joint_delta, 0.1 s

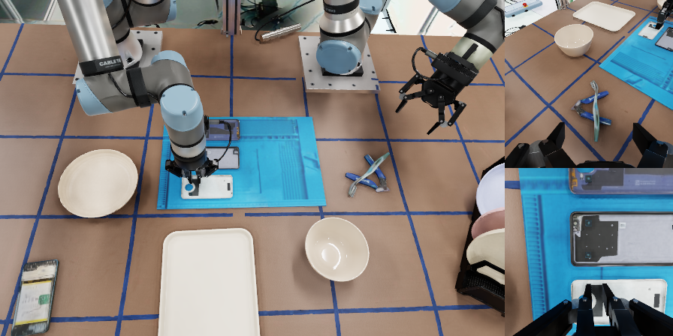R joints 107 -69 117 -139 -90 -164, 456 -100 21, 0 0 -100, -1 100 0, 17. L joints -27 -71 -139 -76 52 119, 375 453 166, 44 -46 -77, -76 -65 -5, 88. Camera 853 -12 814, -48 7 -88, 4 100 7

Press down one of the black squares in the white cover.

R500492490519500500499 L500500500500500500501
